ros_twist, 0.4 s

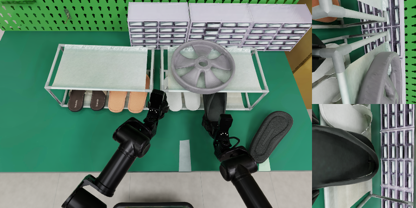R 581 -296 44, 92 -7 -38, -7 -100 3, 97. L 629 -30 139, 89 -24 -38, -26 -97 0, 12. Camera 153 1 969, 46 0 -89, 2 -100 1

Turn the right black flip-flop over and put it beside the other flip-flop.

right_twist: {linear: {x: 0.159, y: -0.007, z: -0.039}, angular: {x: 0.00, y: 0.04, z: 0.01}}
right_gripper: {position: 0.056}
left_twist: {linear: {x: 0.000, y: 0.000, z: 0.000}, angular: {x: 0.00, y: 0.00, z: 0.00}}
left_gripper: {position: 0.000}
